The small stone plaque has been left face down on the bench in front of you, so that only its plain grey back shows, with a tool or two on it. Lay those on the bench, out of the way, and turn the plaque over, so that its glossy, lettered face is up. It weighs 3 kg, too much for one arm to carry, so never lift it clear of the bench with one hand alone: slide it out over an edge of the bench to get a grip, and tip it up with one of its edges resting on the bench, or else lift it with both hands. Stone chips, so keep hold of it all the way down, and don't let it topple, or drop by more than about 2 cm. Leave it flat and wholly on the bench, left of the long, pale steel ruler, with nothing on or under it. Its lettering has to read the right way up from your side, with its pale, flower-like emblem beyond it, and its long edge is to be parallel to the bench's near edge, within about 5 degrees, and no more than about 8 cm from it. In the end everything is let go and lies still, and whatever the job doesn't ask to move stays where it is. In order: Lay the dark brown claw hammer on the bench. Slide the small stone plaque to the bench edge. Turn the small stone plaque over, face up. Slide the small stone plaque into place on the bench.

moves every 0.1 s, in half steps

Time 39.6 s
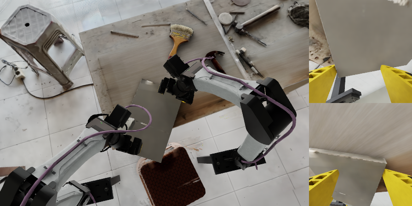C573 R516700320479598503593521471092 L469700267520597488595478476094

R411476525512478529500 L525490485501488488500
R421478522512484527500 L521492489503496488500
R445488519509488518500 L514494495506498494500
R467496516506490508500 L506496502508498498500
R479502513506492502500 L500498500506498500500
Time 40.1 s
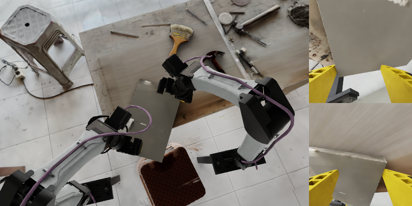C573 R515699320478598502594521474092 L469700266520597489595478479094

R493506510504494498500 L492498496506500504500
R494488506506496502500 L481476489502500506500
R496470502506500506500 L471454484498502506500
R488456473517506519500 L443424489503496510500
R481444443528514531500 L422402498507492514500
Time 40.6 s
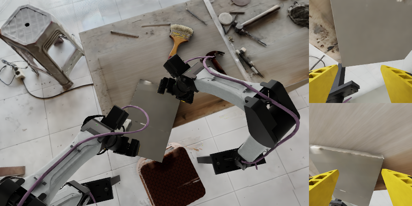C573 R516696317476597506593525474092 L466693265519597488596479480094

R473452411534518538500 L386398500511482521500
R459458406538522544500 L363406494512478527500
R455468408539528546500 L349414488512474531500
R459468412539532548500 L349416486512474531500
R459466414539532550495 L363422492512474529500
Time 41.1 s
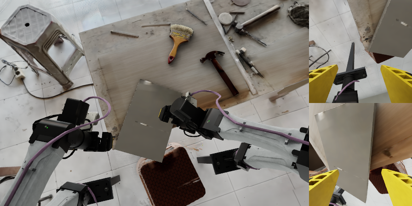C573 R515692290459587527585547476091 L442674268510599499599490501094

R461462414539534552495 L378428497514476527500
R461464416533528546500 L410448499511482521500
R466468420528522542500 L436462502511488515500
R473476443520514531500 L464478500509496512500
R480486457513508521500 L478486501509498510500
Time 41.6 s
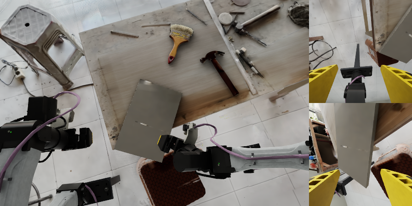C573 R511690269445573541574565484088 L428667268503600504599496513094

R485488485507508516500 L486490501509500510500
R488492499505508512500 L486490503509500510500
R490496505502506508500 L486490503509500510500
R490496503502504506500 L488490503508500508500
R488496501502502506500 L490492503506500508500
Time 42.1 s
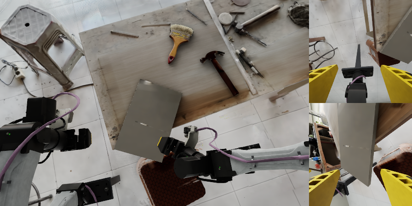C573 R510689268444570544571568483088 L427666268501600505599498512094

R488496501502502506500 L492494502504500506500
R490498501 L496498502
R494498500
R496498500
hold
